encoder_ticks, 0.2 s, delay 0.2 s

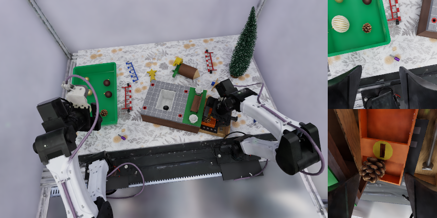R joints 17 64 38 -51 -10 44, 158 -199 67, 18 23 -96, -40 -87 -29, 75. L joints 14 37 65 -72 19 17, 153 301 251, 73 -15 -66, -19 -98 1, 63. Camera -167 44 881, 46 -3 -89, -11 -99 -2
2240,2771,2482,1471,1932,2543,75,2204,2474,2784,1228,2266,2241,63

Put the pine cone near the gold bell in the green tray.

2245,2778,2475,1490,1938,2554,43,2204,2474,2784,1228,2266,2241,64
